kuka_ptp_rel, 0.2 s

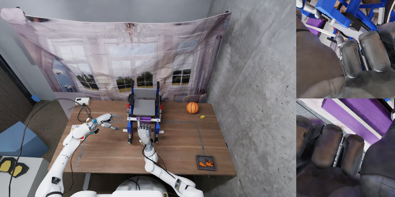R joints -37 -20 -64 -84 -85 -63 -42, 577 5 287, 100 -3 0, 0 0 -100, 58, tips -62 -123 236, -59 -195 237, -25 -138 135, -4 -141 131, 14 -147 123. L joints 47 58 11 -96 -18 -17 -34, 536 173 285, -12 -76 -64, 99 -16 0, 72, tips -70 122 221, -71 211 222, -30 148 124, -9 149 120, 11 155 112. Camera -74 -9 1244, 67 -3 -74, -1 -100 3

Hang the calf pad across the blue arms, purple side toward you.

R: PTP_REL {A1 -0.71, A2 1.42, A3 0.86, A4 3.24, A5 2.77, A6 1.09, A7 -5.10}
R: GRIP(15.1)
L: GRIP(71.1)
